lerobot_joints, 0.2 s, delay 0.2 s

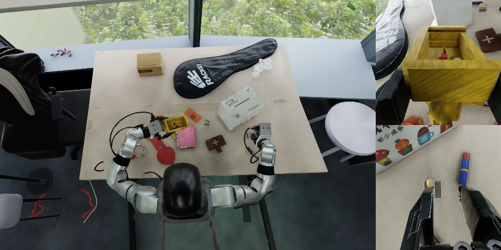R joints -11 -59 -28 -3 37 76 24, 275 -361 68, 64 0 -77, -5 -100 -3, 26. L joints -42 57 -14 -13 -37 29 -49, 314 52 161, 33 -88 -35, -94 -27 -23, 62. Camera 3 -15 1039, 33 -2 -94, -6 -100 0
{"right_j1.pos": -11.3, "right_j2.pos": -58.8, "right_j3.pos": -28.2, "right_j4.pos": -3.4, "right_j5.pos": 36.9, "right_j6.pos": 76.5, "right_j7.pos": 24.3, "right_grip.pos": 32, "left_j1.pos": -41.8, "left_j2.pos": 57.0, "left_j3.pos": -14.4, "left_j4.pos": -13.4, "left_j5.pos": -37.2, "left_j6.pos": 29.3, "left_j7.pos": -49.4, "left_grip.pos": 76}

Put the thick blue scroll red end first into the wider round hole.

{"right_j1.pos": -14.0, "right_j2.pos": -59.4, "right_j3.pos": -28.9, "right_j4.pos": 7.2, "right_j5.pos": 36.8, "right_j6.pos": 75.5, "right_j7.pos": 26.4, "right_grip.pos": 34, "left_j1.pos": -41.8, "left_j2.pos": 57.0, "left_j3.pos": -14.4, "left_j4.pos": -13.4, "left_j5.pos": -37.2, "left_j6.pos": 29.3, "left_j7.pos": -49.4, "left_grip.pos": 26}
